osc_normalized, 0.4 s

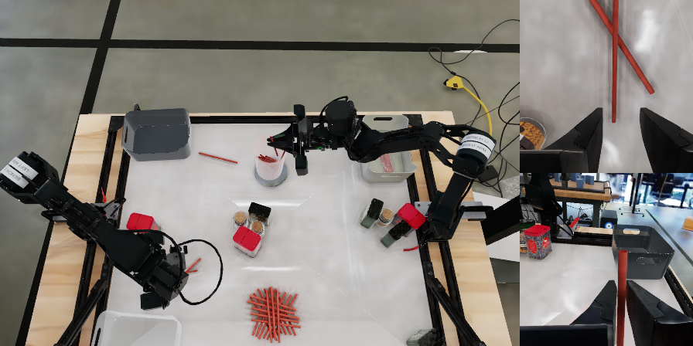R 190 -14 178, 2 98 -19, 100 -1 10, 5. L -126 273 61, 1 2 -100, -98 -18 -1, 24. Camera -305 13 1049, 42 0 -91, 0 -100 -1

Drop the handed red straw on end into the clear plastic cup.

[-0.005, 0.001, 0.001, 0.000, 0.000, 0.000, 1.00, 0.010, 0.001, -0.161, 0.000, 0.000, -0.017, 0.52]
